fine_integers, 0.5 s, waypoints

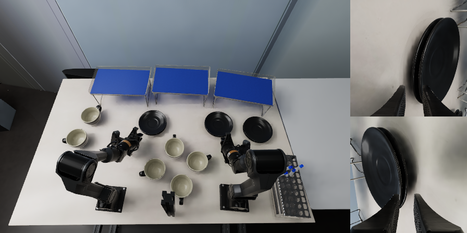R 267 -268 52, 78 7 -62, -62 -5 -79, 17. L 293 172 54, 69 -37 -62, 55 -29 79, 16. Camera -129 -18 986, 50 0 -86, 0 -100 0
26671,-26790,5247,-17381,15974,-7736,1705,29304,17203,5377,19700,11866,5731,1639

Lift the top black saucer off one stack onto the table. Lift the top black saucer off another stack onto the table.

30319,-26706,3965,-17305,15867,-7838,1628,32253,15223,4173,19641,11705,5753,1580
